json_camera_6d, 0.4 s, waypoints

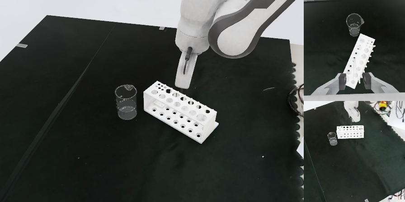R 95 -68 895, -8 72 69, 25 -65 71, 32. Camera 764, 0 -73 -69
{"arm": {"position": [0.095, -0.068, 0.895], "rotation": [-0.965, -0.228, 0.128, 0.249, -0.655, 0.714], "gripper": 0.032}}

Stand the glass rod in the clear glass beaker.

{"arm": {"position": [0.089, -0.058, 0.908], "rotation": [-0.965, -0.228, 0.127, 0.249, -0.652, 0.716], "gripper": 0.034}}
